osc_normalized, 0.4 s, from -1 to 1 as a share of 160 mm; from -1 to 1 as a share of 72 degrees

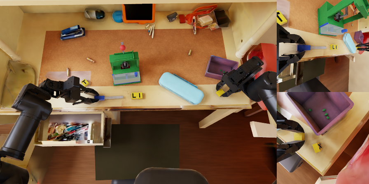R 479 -353 19, -6 9 -99, -82 -57 0, 25. L 458 257 20, 2 -72 -69, -100 -3 1, 20. Camera 150 58 974, 33 -1 -94, -2 -100 0

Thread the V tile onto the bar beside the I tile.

[-0.025, 0.020, 0.097, -0.054, -0.227, 0.169, 0.99, 0.000, 0.000, 0.000, 0.000, 0.000, 0.000, 1.00]
